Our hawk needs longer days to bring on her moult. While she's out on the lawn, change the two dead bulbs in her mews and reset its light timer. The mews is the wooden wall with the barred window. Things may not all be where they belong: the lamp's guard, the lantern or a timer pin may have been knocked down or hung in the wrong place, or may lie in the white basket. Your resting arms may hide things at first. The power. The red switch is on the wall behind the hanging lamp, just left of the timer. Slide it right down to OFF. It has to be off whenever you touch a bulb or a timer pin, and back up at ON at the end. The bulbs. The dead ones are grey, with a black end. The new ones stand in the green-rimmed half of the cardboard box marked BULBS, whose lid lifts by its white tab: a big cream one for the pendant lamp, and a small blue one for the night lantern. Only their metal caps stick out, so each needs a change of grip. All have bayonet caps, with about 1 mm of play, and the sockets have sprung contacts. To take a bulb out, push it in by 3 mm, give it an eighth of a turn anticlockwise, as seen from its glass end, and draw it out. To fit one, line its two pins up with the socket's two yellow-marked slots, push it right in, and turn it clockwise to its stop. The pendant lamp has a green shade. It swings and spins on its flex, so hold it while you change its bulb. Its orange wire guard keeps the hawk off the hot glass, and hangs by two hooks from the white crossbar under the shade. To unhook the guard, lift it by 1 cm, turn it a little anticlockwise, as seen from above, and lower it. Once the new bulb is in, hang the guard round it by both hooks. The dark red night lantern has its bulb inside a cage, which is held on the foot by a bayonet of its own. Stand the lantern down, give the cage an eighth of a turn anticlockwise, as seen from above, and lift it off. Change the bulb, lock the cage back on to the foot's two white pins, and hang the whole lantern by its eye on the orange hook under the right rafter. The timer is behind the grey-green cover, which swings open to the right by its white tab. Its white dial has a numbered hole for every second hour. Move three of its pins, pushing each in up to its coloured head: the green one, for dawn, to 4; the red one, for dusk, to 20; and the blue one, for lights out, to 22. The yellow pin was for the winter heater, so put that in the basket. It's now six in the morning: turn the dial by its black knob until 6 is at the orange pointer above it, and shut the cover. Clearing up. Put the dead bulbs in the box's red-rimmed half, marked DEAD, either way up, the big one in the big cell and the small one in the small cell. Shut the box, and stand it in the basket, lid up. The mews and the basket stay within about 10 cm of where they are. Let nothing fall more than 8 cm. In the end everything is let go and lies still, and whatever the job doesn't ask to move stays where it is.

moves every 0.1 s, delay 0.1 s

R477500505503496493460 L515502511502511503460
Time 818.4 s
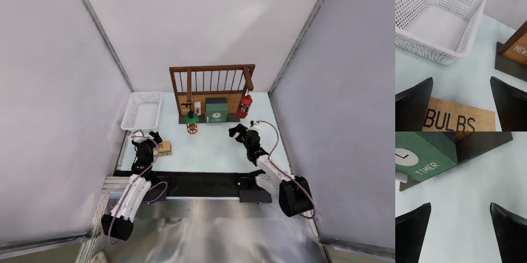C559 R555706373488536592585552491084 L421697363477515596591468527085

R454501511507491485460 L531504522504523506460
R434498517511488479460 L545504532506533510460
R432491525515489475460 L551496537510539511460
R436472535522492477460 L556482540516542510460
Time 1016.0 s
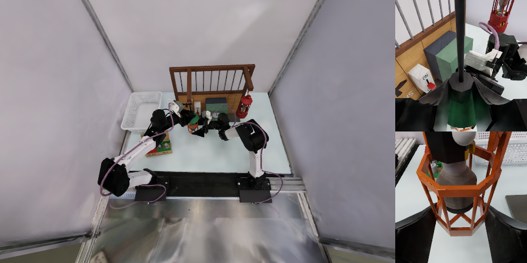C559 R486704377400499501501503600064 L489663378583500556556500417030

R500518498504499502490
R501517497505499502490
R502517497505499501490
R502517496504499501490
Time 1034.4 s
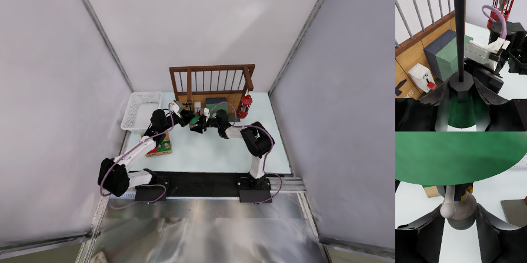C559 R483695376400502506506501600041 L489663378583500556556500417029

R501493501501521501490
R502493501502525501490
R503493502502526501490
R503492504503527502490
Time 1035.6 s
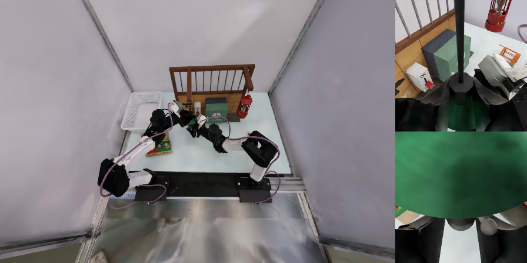C559 R481695377423503564564502577040 L489663377584501555555498416028

R516494507504531500490 L500500503
R515494507504530500490 L500500503
R513494507503523500490 L500500503
R510494507503515500490 L500500503503499501490
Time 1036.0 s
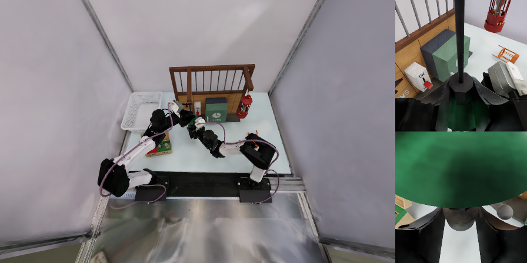C559 R482695377443503582582501557039 L489663377584501555555497416028

R508494506503508500490 L499500503503499501490
R507494505503505500490 L499500503503499501490
R505494504503504500490 L499500502
R504494504503503500490 L498500501
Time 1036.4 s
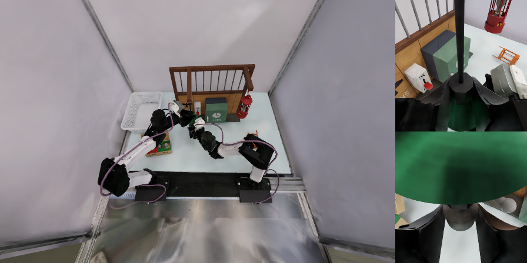C559 R484695378449503586586500551039 L489663377584500555555497416028

R503494503503503501490 L498500501
R502494503503502501490 L498500501
R502494502502502501490
R502494502
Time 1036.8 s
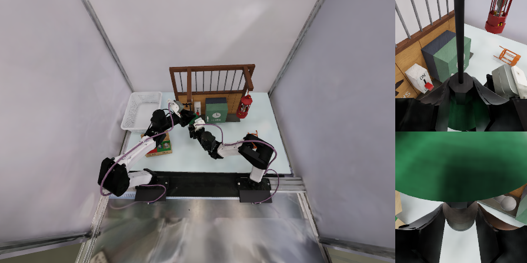C559 R484695378451502587587498549039 L489663378583500555555498417028

R502494502
R501494502
R501494502
R501494501
R501494501
R501494501
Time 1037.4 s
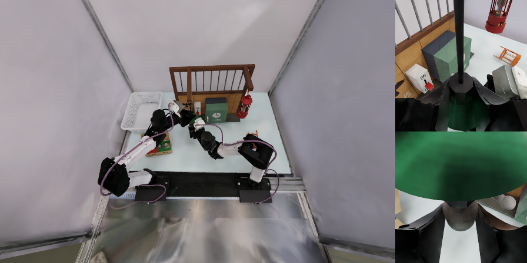C559 R484695378451502587587498549039 L489663378583500555555498417028

R501494501
R501495501
R501495501
R500495501
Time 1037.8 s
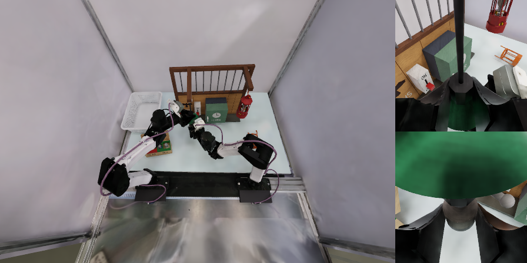C559 R484695378451502587587498549039 L489663378583500555555500417028

R499495500
R499495500
R499499500501497502490
R499502500501496502490
R499505499501495502490
R499508499501495502490
R499511499501495501490
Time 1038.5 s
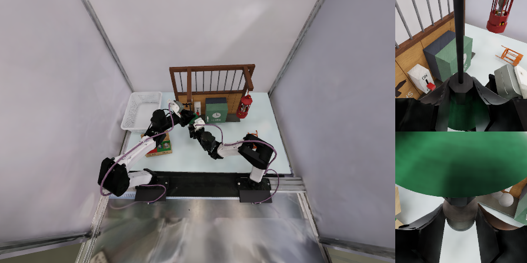C559 R484695378451502587587498549039 L489663378583500556556500417028

R499514498500496501490
R500517498500496501490
R500518497500496500490
R501518497499496499490
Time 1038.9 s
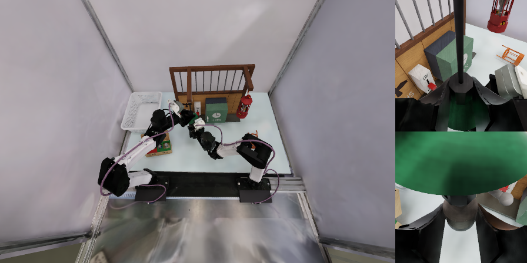C559 R484695379451499587587499549039 L489663378583500556556501417028

R501519497499496498490
R502519497498496497490
R502519496498496497490
R502519496498496497490
